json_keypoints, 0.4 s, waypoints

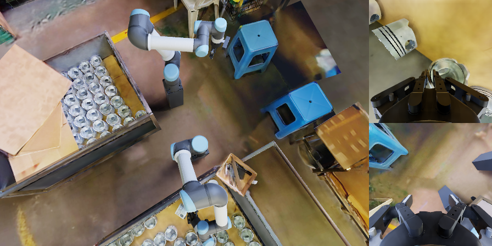R -329 -282 488, 2 1 -100, 68 73 2, 85. L 236 702 109, 20 -73 -66, 71 57 -42, 12. Camera 173 447 1809, -9 -23 -97, -93 36 0
{"right": {"points": [-331.1, -283.4, 608.3, -364.1, -320.5, 487.1, -292.9, -243.4, 489.6]}, "left": {"points": [212.7, 789.3, 188.2, 247.4, 711.3, 102.4, 225.0, 693.2, 115.7]}}

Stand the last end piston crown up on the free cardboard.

{"left": {"points": [214.9, 777.3, 142.5, 251.4, 694.0, 63.6, 236.0, 683.2, 70.4]}}
